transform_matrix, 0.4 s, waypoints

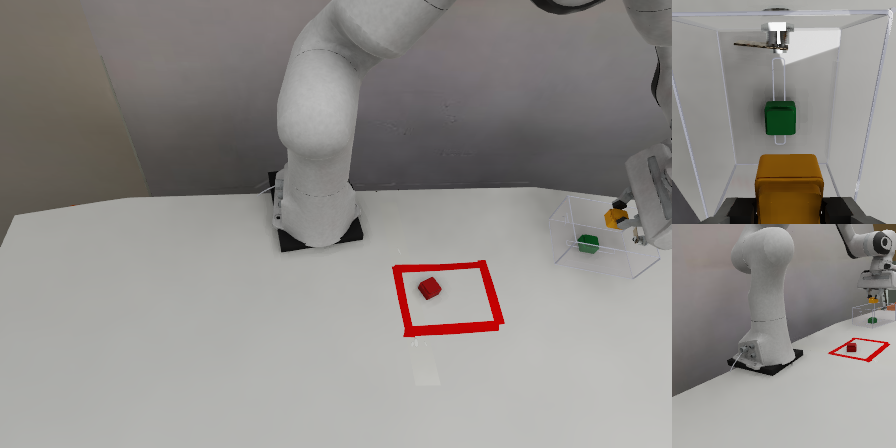R 548 -170 130, -33 15 -93, -40 -91 0, 31. Camera -115 -508 728, 17 56 -81, 97 -22 6
matrix: 0.853 -0.405 -0.329 0.548 -0.377 -0.914 0.147 -0.170 -0.360 -0.001 -0.933 0.130; gripper: 0.031

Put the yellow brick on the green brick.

matrix: 0.859 -0.392 -0.329 0.550 -0.365 -0.920 0.141 -0.166 -0.358 -0.001 -0.934 0.130; gripper: 0.026
